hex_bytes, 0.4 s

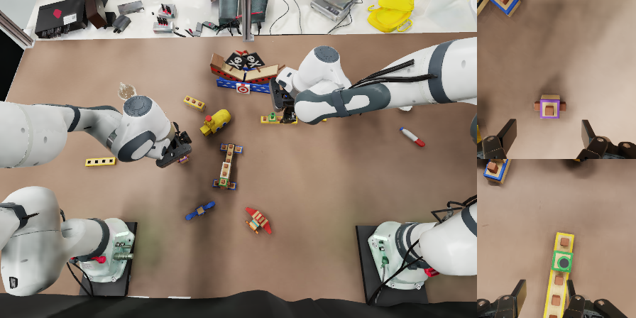R 143 858 473, -22 98 1, -11 -4 99, 50. L -276 854 314, 0 100 0, -86 0 -52, 78. Camera 946, -4 95 32, 100 4 0

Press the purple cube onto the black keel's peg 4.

7088D67EA7FF82C8D76D27FB7FE8058008008001D1
